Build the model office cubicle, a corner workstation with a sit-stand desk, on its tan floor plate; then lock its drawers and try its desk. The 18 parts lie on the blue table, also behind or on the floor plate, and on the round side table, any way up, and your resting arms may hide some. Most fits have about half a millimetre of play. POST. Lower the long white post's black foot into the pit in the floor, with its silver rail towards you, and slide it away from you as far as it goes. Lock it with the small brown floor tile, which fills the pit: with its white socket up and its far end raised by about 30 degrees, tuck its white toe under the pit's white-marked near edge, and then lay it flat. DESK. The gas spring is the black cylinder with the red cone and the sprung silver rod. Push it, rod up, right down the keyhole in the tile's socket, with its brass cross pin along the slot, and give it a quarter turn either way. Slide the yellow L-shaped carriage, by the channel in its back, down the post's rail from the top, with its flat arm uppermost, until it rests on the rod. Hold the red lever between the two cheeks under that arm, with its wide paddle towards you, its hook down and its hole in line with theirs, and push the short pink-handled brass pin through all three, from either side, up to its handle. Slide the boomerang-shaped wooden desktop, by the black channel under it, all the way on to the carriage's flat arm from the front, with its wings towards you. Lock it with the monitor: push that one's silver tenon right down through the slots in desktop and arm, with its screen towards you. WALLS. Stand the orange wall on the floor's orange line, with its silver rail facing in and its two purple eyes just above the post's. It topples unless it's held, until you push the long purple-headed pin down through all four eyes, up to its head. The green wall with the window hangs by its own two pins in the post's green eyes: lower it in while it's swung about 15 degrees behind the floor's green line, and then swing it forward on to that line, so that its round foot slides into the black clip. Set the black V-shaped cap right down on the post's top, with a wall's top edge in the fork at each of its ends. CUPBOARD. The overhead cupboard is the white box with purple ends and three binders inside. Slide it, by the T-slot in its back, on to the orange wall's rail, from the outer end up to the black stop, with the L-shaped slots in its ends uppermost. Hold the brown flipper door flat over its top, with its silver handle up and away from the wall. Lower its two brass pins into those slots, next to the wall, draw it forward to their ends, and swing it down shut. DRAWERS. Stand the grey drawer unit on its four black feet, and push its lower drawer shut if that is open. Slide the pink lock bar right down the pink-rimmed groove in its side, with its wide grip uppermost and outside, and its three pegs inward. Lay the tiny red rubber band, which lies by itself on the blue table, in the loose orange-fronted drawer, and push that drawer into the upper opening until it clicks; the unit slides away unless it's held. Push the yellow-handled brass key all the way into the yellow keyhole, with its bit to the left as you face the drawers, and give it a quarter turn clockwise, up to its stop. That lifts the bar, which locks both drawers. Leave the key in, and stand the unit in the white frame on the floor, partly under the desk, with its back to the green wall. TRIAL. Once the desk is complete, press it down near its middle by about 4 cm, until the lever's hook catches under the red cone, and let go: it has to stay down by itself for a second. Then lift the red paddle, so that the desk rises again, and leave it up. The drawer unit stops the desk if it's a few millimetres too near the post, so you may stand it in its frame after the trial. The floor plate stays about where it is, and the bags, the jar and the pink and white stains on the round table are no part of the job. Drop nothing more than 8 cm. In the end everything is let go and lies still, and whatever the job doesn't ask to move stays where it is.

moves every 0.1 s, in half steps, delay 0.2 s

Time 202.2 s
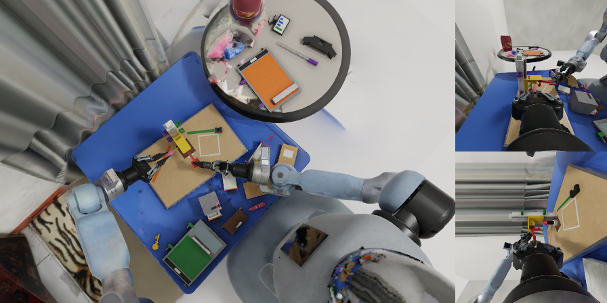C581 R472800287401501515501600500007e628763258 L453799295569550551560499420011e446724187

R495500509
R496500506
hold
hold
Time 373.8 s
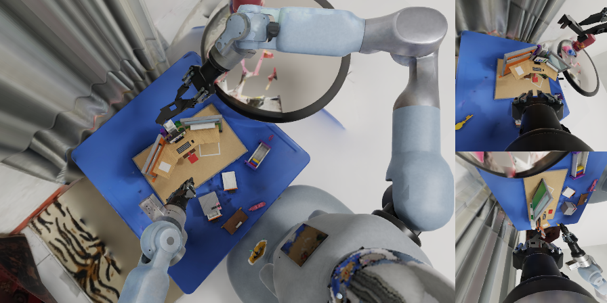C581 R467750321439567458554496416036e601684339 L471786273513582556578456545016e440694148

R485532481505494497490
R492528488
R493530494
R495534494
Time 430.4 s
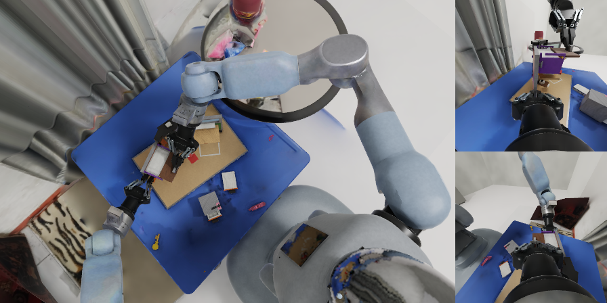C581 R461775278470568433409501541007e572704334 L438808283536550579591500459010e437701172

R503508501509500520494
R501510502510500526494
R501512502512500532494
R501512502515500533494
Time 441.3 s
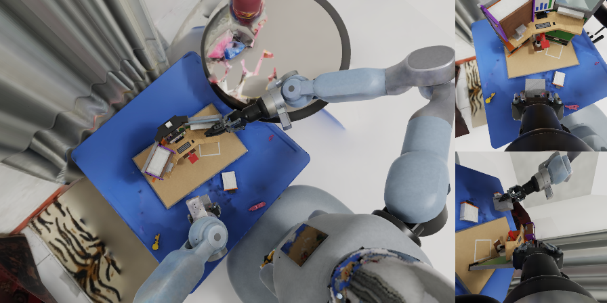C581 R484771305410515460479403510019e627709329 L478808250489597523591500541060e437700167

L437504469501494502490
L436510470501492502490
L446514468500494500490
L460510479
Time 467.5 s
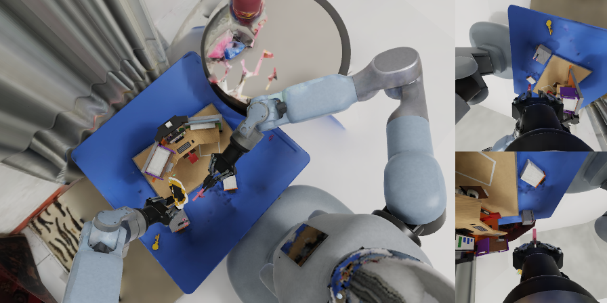C581 R482779262441538429570482431006e609717331 L467775256549582530420528554023e444644178

R478514433502514510494 L483530506485486496500
R480510432501512511494 L486534504484486494500
R471512436503516512494 L486540504484482494500
R476514434502514510494 L488540503486484493500
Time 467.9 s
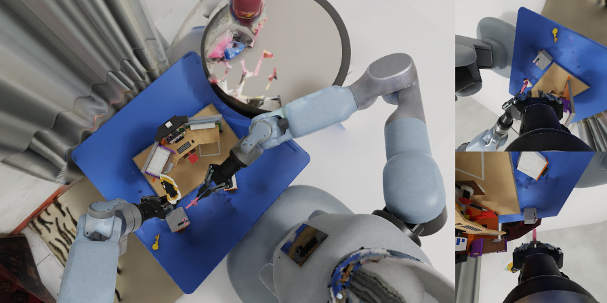C581 R476781255430536438563489423006e608722329 L463781257548584525415538538023e443647185

R480520441502514510494 L492544502483484492500
R481528454503516512494 L495546503483484492500
R488530455502514508494e494554463 L498542501486486493500e490540518
R495522474502508504494e499534474 L498526501492492497500e492526506
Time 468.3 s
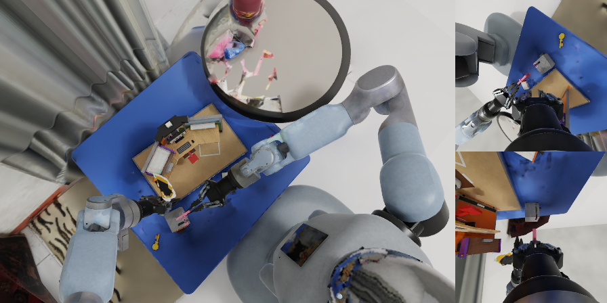C581 R470784246421532447554497416006e605730325 L461788257550584521414545524023e441653190

R498520490501504502494 L500522504496492495500
R498524501 L499524503493490494500
R501528497500502500494 L500526500491492495500
R501524497 L501520502495496498500
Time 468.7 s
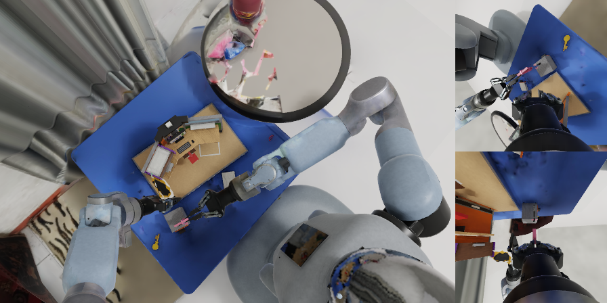C581 R468789241416529454549500413006e604737320 L461795258552583519415550513023e440659193

R501518497498502501494 L501514502497496497500
R501516497 L500514500497496497500
R503516497 L501514502497496497500
R501514497 L501512502497496497500
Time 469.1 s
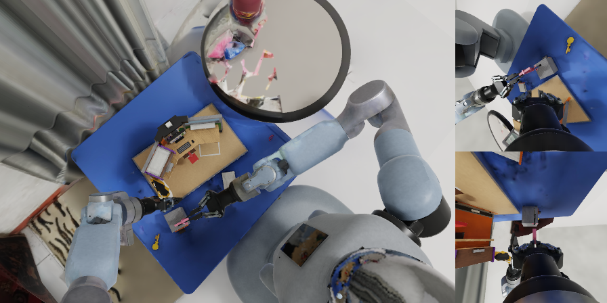C581 R468793241416528455547500412006e604739318 L462799257553583517416553508023e439662196

R501514497501502502494 L501512502497496499500
R501510497 L499508503
R504508494
R501502497
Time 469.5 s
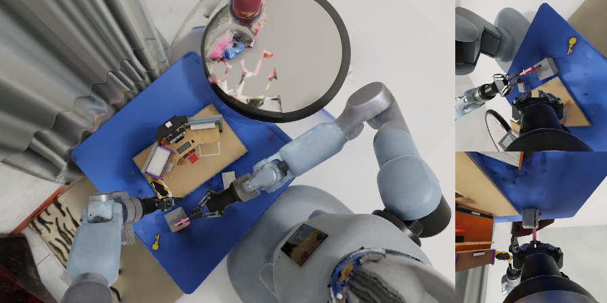C581 R468796241415528456546501411006e604740317 L462801258554582517416554504023e439665197

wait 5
R501502497503498497494
R501502497504498494494
R499500498
R500502500
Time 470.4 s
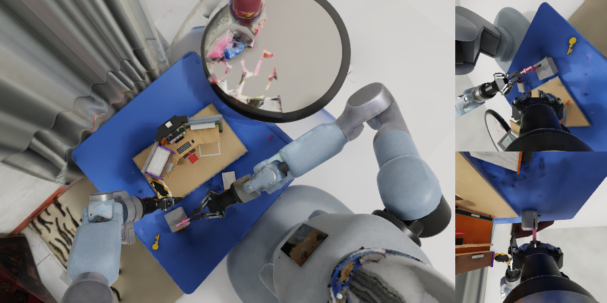C581 R468797240416530456547501412006e604740317 L462801258554582517416554504023e439665197

hold
hold
hold
hold
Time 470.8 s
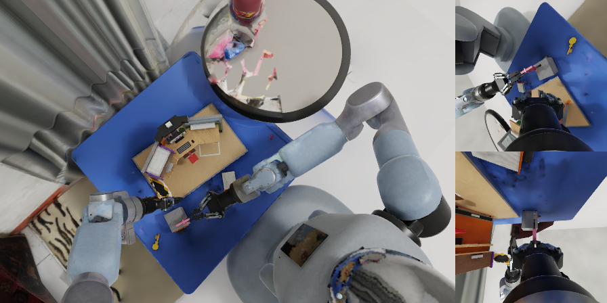C581 R468797240416531456547501412006e603740317 L462801258554582517416554504023e439665197

R498502501
R498504501
R498508501
R500510500
R502512499
R502512499
R500506500
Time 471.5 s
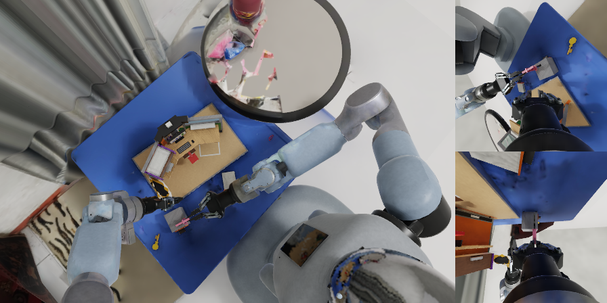C581 R468799240416531456547501412006e603740317 L462801258554582517416554504023e439665197

hold
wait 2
R500520500
R500540500
R503534501
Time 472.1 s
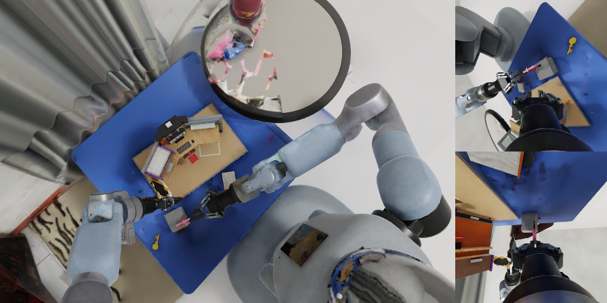C581 R468800240416531455547501412006e603741317 L462801258554582517416554504023e439665197

R503532503
R501530502
R503536501
R501522502
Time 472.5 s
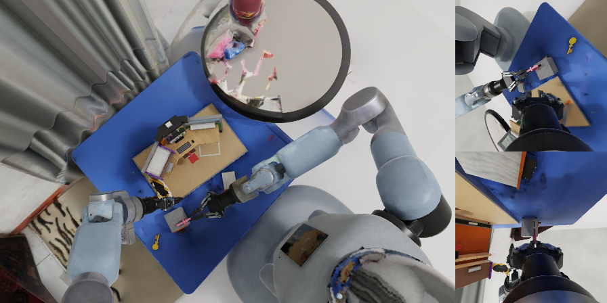C581 R468806240416530455547501412006e602743315 L462801258554582517416554504023e439665197

R501516502
R500516500
R502518499
R503516501
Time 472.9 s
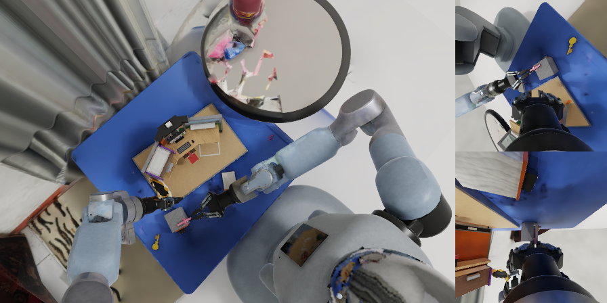C581 R468810240416531455547501412006e601744314 L462801258554582517416554504023e439665197

R503514501
R500516500
R500516500
R503510501
